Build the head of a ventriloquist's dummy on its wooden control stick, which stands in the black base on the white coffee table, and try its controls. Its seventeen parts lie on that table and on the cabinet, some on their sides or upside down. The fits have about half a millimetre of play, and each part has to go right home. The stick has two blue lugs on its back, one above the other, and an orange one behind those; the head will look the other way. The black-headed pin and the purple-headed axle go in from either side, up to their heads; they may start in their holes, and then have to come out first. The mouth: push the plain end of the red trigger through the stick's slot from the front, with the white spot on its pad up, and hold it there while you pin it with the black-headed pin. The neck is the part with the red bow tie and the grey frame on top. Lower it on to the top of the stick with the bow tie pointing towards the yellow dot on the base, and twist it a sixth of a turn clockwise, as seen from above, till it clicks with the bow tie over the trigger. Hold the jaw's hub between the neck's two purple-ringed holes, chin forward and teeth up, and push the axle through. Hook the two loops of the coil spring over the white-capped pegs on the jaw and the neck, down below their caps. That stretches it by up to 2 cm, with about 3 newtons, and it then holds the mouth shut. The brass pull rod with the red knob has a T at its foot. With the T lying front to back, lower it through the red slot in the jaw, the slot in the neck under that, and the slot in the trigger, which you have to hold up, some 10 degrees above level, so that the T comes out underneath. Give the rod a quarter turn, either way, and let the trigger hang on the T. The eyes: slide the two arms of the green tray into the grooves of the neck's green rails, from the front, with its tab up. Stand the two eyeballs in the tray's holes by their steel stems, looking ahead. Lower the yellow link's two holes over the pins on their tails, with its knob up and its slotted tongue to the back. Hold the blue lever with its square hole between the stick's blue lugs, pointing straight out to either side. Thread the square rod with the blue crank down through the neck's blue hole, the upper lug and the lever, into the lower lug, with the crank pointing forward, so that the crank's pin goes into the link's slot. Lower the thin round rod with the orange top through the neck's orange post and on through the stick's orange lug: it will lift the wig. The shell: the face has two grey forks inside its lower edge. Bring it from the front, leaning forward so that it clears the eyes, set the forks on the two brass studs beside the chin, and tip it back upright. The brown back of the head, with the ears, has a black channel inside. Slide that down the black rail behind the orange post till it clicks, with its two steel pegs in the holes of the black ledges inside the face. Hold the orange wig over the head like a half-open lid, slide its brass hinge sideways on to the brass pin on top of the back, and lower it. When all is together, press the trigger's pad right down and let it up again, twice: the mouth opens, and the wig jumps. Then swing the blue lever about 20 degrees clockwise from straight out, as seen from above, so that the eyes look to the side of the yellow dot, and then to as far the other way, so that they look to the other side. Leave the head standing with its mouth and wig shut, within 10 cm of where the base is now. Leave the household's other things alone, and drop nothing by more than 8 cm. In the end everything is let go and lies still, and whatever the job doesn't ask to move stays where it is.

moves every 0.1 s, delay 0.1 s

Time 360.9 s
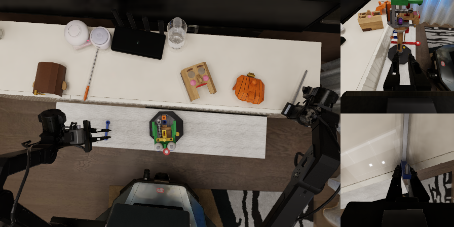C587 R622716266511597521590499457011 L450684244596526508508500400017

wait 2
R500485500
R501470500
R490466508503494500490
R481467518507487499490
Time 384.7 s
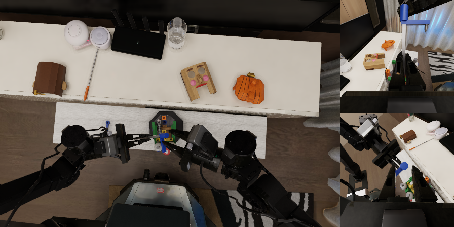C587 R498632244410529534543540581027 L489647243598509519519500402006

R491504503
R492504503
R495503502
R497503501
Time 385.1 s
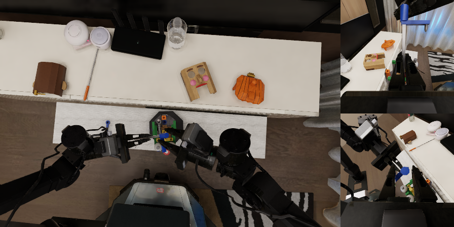C587 R495633245410529534543541581027 L489647243598509519519500402006

R498502501
R499502501
R499502500
R499502500
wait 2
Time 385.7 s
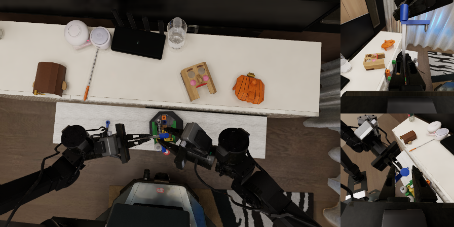C587 R495633245410528534543540581027 L489647243598509519519500402006

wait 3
R500500500500500501472
R500500500500500501472
R500500500500500500484
R500500500500500500488
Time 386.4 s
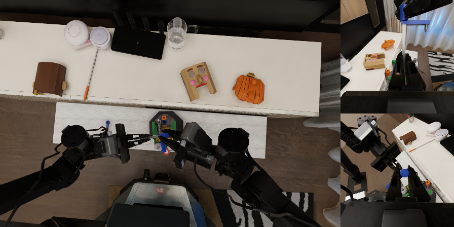C587 R495633245410528534543541581013 L489647243598509519519500402006

R500500500500499500488
R500500500500500500488
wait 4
L500500500500500500514
L500499500500500500509
L495499498500500500506
L490499497
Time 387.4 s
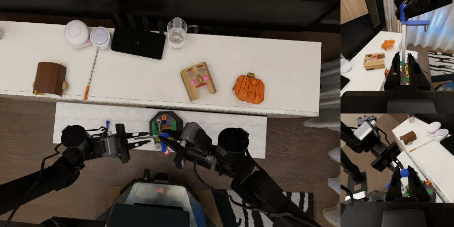C587 R495633245410528534543541581013 L488647243598509519519500402015

L485499497
L484500497
L488500498
L490500498
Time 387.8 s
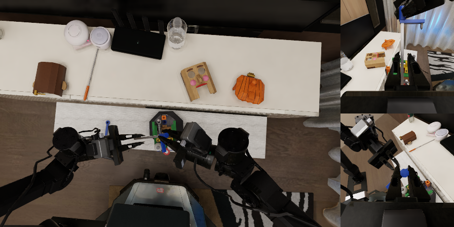C587 R495633245410528534543541581013 L484646242598508519519501402014

L491500498
L491500499
L491500499
L491500499
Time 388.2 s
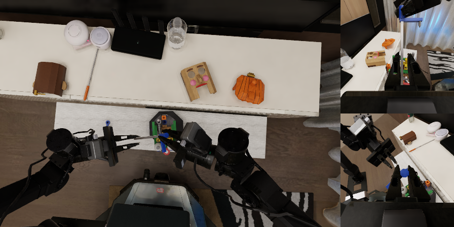C587 R495633245410528534543541581013 L480646241598508519519501402014

L492500499
L494500499
L497501499
hold
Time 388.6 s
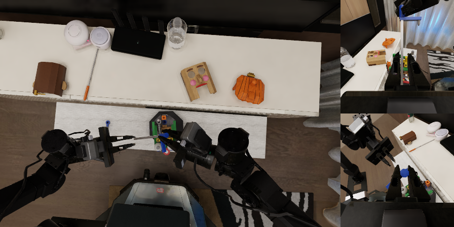C587 R495633245410528534543541581013 L478646241598508519519501402014

hold
hold
R508493503502503497490
R516486506504506494490
R527477508507509491490
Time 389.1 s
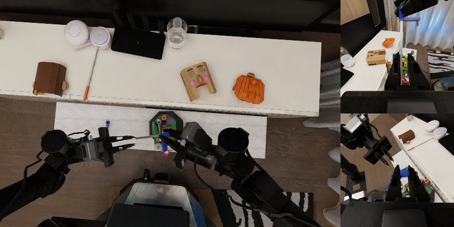C587 R496634246412531536547539579013 L478646241598509519519501402014

R534470509509511490490
R532475511507511488490
R527483512505510486490
R518495514504508484490
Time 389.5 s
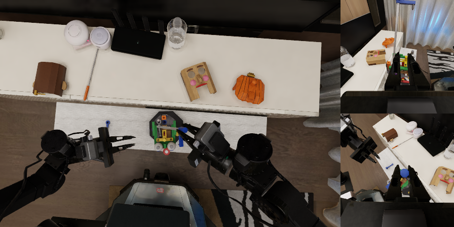C587 R509626251427543553565520573013 L478646241598509519519500402014

R512503515503507483490
R506510515501505483490
R503513514500504482490
R489520511499501486490
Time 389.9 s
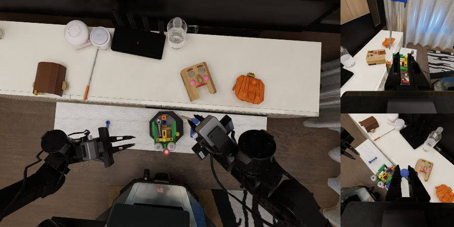C587 R514627256443556560574503568013 L478646241598509519519500402014

R475526507497498490490
R471529504496496491490
R469527499495495495490
R471522496496495498490
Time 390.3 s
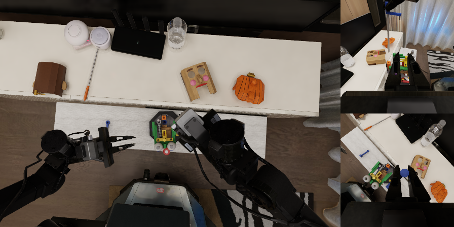C587 R507636258450565557572495569013 L478646241598509519519500402014

R474517495496496500490
R479513495497497500490
R484509497498497500490
R487507497
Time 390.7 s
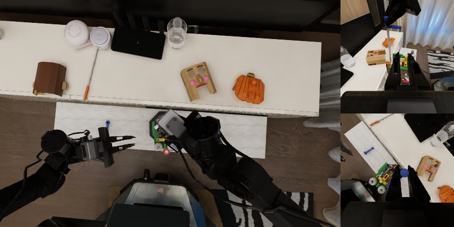C587 R500641257448568552569497572013 L478646241598509519519500402014

R489506497499498501490
R490505496
R492505497499499500490
R492505496498498500490
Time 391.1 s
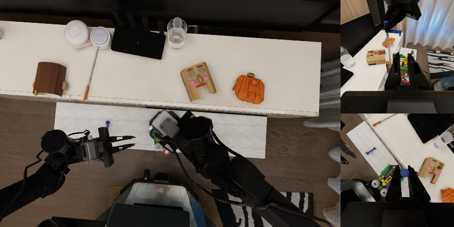C587 R496643256447568551568498573013 L478646241598509519519500402014

R491505496
R490504496
R491504496
R493503496498498501490
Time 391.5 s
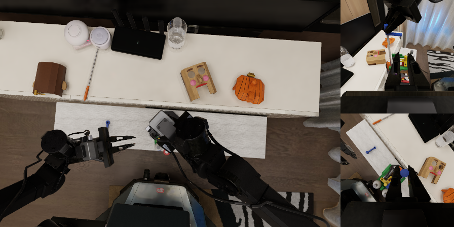C587 R496644256448569550568498573013 L478646241598509519519500402014

R493502497498498502490
R493502497499498502490
R494502496
R494501497
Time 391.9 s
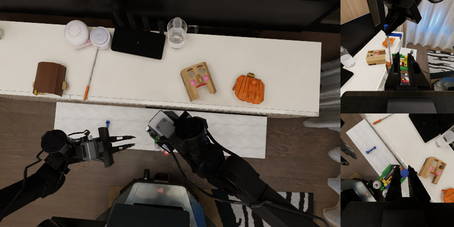C587 R495644256448569550568498573013 L478646241598509519519500402014

R495501497
hold
R502499502
R502499501
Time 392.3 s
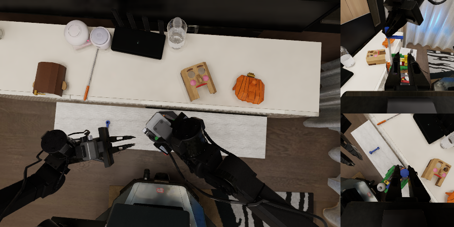C587 R493645254445568548566501575013 L478646241598509519519500402014

R502499501
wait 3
L500503504495500501500
L500507507491500502500
L502513512486500502508
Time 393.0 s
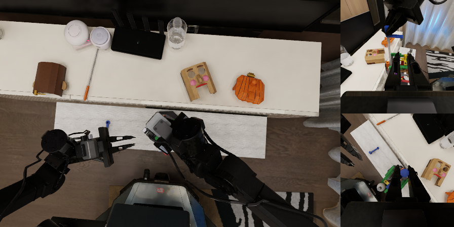C587 R493645254445568548566500575013 L477647241598511518519495402014

L503515515484500502508
L503520516482500503510
L502519516481499503506
L501517516482499503509
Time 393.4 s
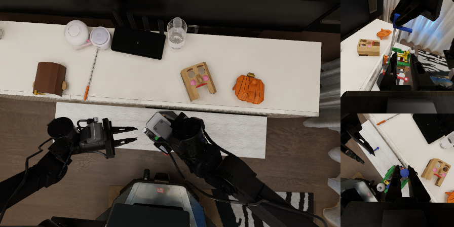C587 R493645254445568548566500575013 L478652246597517516519475405025

L500517515482499503507
L500517516481499502509
L499517515481498502506
L498517514482498503509
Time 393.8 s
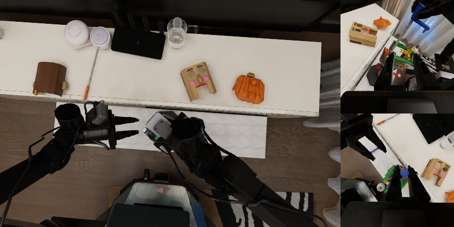C587 R493645254445568548566500575013 L478659252596524511523449417038

L498516513482498502506
L497516513482498502505
L496517513482498502500
L496516512481497502500
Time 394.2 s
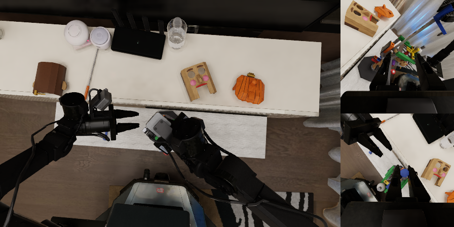C587 R493645254445568548566500575013 L477664256596529507526432431044

L496515512481497502500
L495514511482497502500
L495513511484497502500
L497509507489498502500
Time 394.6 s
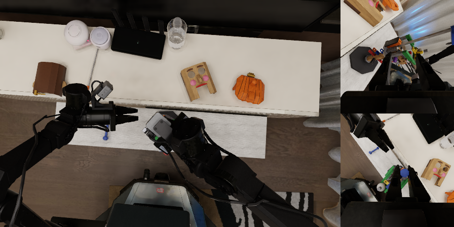C587 R493645254445568548566500575013 L475669260594533504530418452045

L497507505491498501500
L497507505491498501500
L496508505491498501500
L497507504491499501500
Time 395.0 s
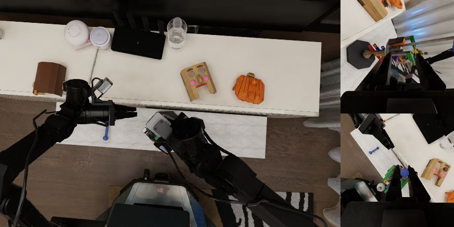C587 R493645254445568548566500575013 L474671262594534502533413464045

L497507504491499501500
L497507505491498501500
L498506504493498501500
L499504502497499500500
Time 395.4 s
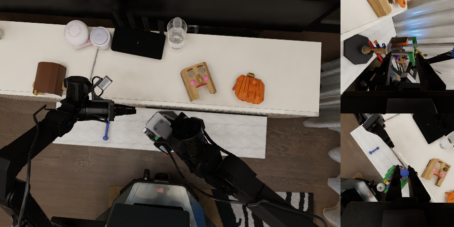C587 R493645254445568548566500575013 L473674263593536500534409476045

hold
hold
hold
hold
L505506500502504501487
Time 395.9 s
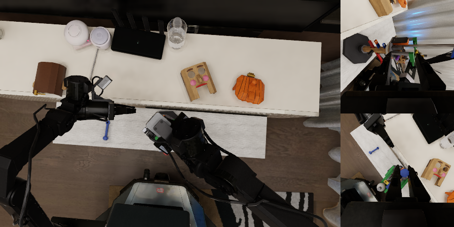C587 R493645254445568548566500575013 L473674264593535500534409477045

L511510499505509501487
L516514498507512500474
L519516497507514499481
L519516495508515499475
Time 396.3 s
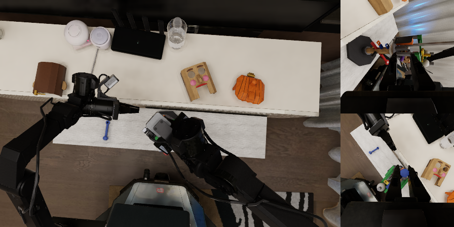C587 R493645254445568548566500575013 L477679263593537490531412464016

L518515495507514498484
L513509496504509499500
L510507496504507499500
L509507494505507498500
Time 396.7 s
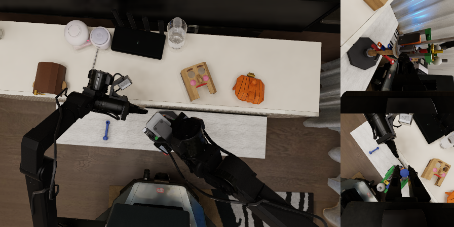C587 R493645254445568548566500575013 L481684262591536480524414455000

L509505494504507498500
L508505495503507498500
L506504496502504499500
L505503497502503499500
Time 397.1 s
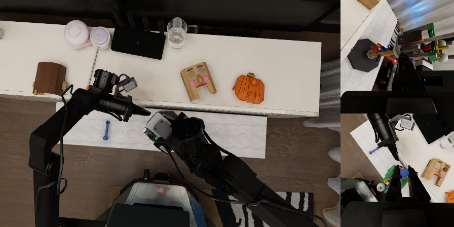C587 R493645254445568548566500575013 L483686260590536474518417448000

L506503495503505498500
L506503494503506498500
L507504494502505499500
L505502496501503499500
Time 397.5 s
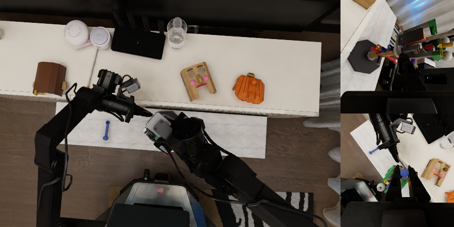C587 R493645254445568548566500575013 L485687259589535471514418444000

L503500498
L501499499
hold
hold
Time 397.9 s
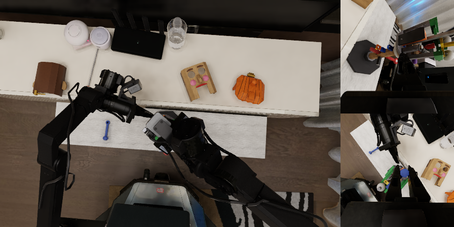C587 R493645254445568548566500575013 L485688258589535470513418444000

hold
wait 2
L504500500
L506500500
L507500500
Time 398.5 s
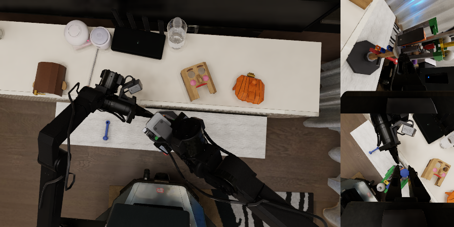C587 R493645254445568548566500575013 L486688258589534469512419443000

L506500501
L506500502
L506500502
L507501501
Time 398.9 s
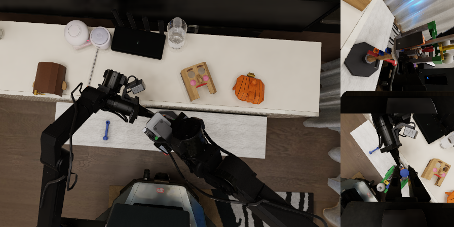C587 R493645254445568548566500575013 L488687258589533469511418444000

L506501502
L506501502
L506501503
L506501502
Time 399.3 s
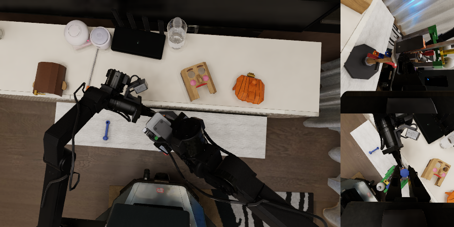C587 R493645254445568548566500575013 L491687259589533469511418443000

L506501502
L504501502
L502500501
hold
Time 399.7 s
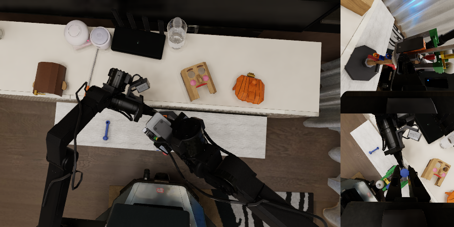C587 R493645254445568548566500575013 L492687259589533469511418444000

hold
hold
hold
hold
hold
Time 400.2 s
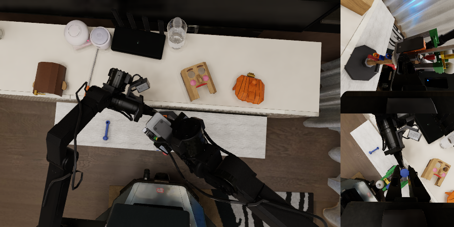C587 R493645254445568548566500575013 L492687259589534469511418444000

L500500500
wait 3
R503501501500503499490 L488497503
R506502501500506499490 L476494506
R504501500500504500490 L476490509505499499514
L480489512511498498507
R500498500 L488487508515500497506
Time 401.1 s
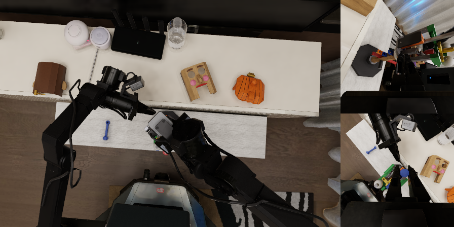C587 R495646255449569551570500572013 L487686262589535471510422438005

R500498500 L493483507518501496500
L494485507518501496507
L493488506518501496506
L493490505518501497509
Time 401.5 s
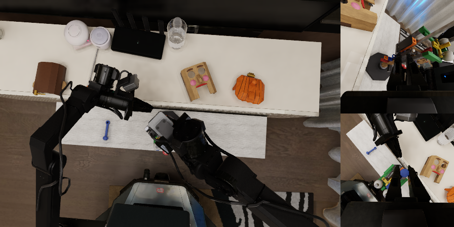C587 R495646255449569551570500571013 L486679264591535478502443418013

L493491505517500497506
L493491504517500497508
L492493503518501497505
L492495503518501498508
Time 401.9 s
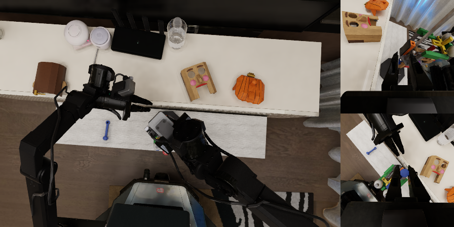C587 R495646255448569551570500571013 L485676266593534486498467406023

L492497503518501498506
L492499501518501499509
L491501501518500499507
L492502499518500499510
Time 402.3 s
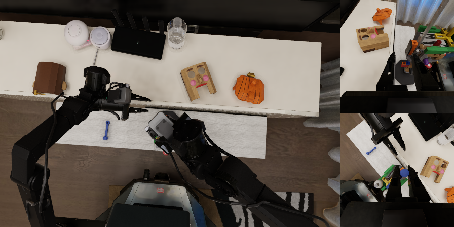C587 R495646255448569551570500571013 L484674267594533493495495400034

L491504498518501499506
L491506497518501499509
L491508497517500500506
L491510494517500501500
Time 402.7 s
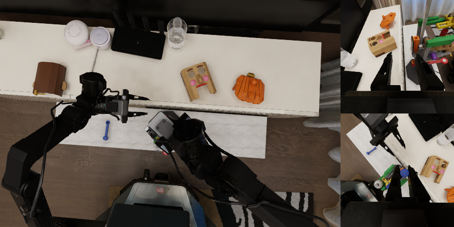C587 R495646255448569551570500571013 L483676266595531501494523403045

L491511493518501500500
L490513491518501500500
L489515490517501501500
L489517487517500502500
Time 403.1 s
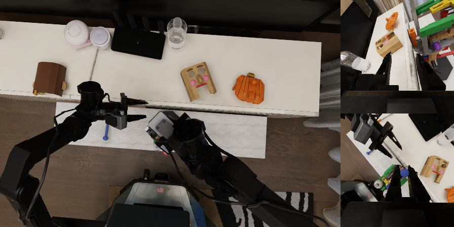C587 R495646255448569551570500571013 L481680264595529507492549413045

L489517486518500502500
L489517484515501502500
L490516486511501502500
L491514489508500502500
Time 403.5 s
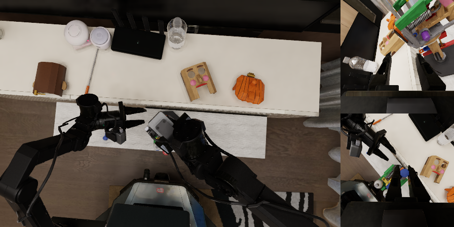C587 R495646255448569551570500571013 L479684259595527512490567426045

L492512492506499502500
L492511493504499502500
L493510493503500502500
L493509493503500502500
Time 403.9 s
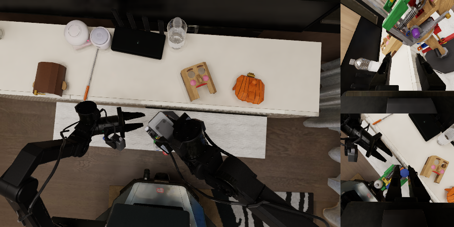C587 R495646255448569551570500571013 L478686256595527515490574434045

L493509494504500502500
L493509494504500502500
L493508496
L494506498
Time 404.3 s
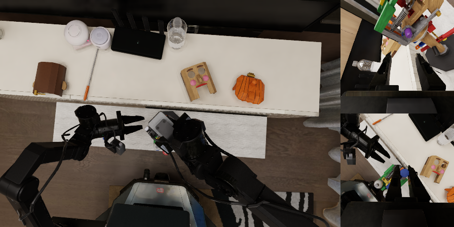C587 R495646255448569551570500571013 L477688254595526516489578439045

L495504500
L495504500
L495504500
L495504500
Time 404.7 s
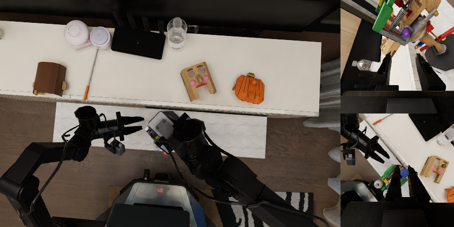C587 R495646255448569551570500571013 L477688254595527517489578439045

L497503500
L499502500
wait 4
R500502500
R501503499500501501490
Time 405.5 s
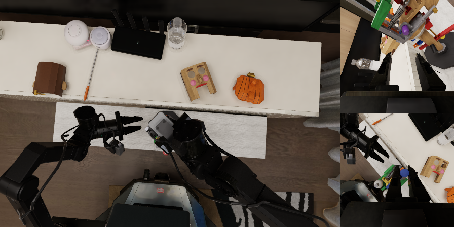C587 R495646255448569551570500571013 L476689254595527517488578439045

R502505499
R502505499
R501504500
R501505500
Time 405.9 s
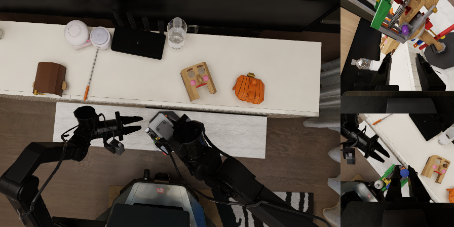C587 R494647254448568551570500571013 L476689254595527517488578439045

R501505501
R501506500
R501507500
R501508500
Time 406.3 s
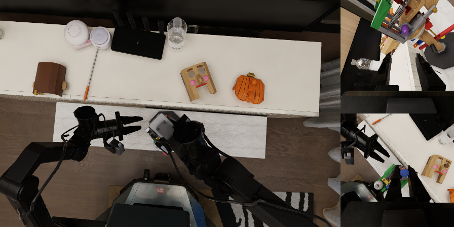C587 R495649254448568552571500571013 L476689254595527517488578439045

R500507500
R499508500
R499509500
R499510499
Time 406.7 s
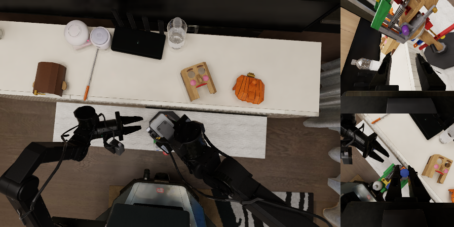C587 R495651254448568552571500570013 L476689254595527517488578439045

R499507500
R499507500
R499509500
R500509500
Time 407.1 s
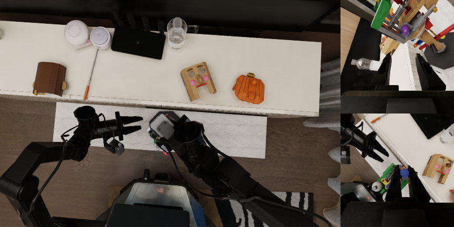C587 R495653254448568552571500570013 L476689254595527517488578439045

R500509500
R500509500
R500508500
R499509500
